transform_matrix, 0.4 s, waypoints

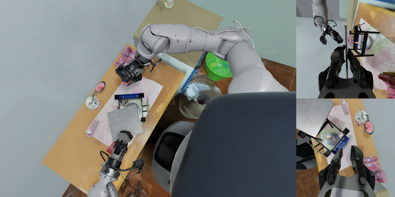R 428 -196 258, 24 66 -71, 94 -35 0, 24. L 316 21 265, 6 -99 -14, -13 13 -98, 5. Camera 228 -7 972, 10 -22 -97, -90 -43 0
right matrix: 0.246 0.938 0.245 0.428 0.665 -0.348 0.661 -0.196 0.705 0.000 -0.709 0.258; gripper: 0.024
left matrix: -0.989 -0.133 0.062 0.316 -0.080 0.135 -0.988 0.021 0.123 -0.982 -0.144 0.265; gripper: 0.005

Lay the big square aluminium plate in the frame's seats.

left matrix: -0.991 -0.111 -0.075 0.335 0.061 0.121 -0.991 -0.026 0.119 -0.986 -0.113 0.259; gripper: 0.000
